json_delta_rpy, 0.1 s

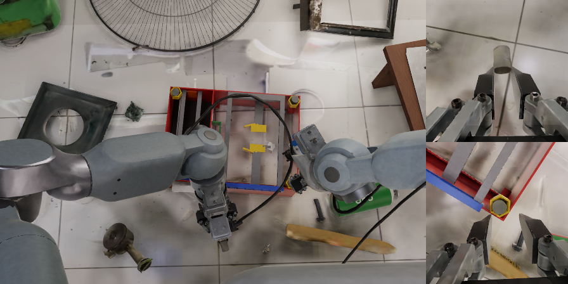R 330 -142 145, 13 6 -99, 49 -87 1, 30. L 203 37 72, -49 -15 -86, -23 97 -3, 17. Camera 105 62 1183, 30 -1 -96, -2 -100 0

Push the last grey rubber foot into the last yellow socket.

{"left": {"position": {"x": 8.6, "y": 8.8, "z": 6.4}, "rotation": {"roll": 0.1, "pitch": -3.9, "yaw": -1.3}, "grip": 0.00}}
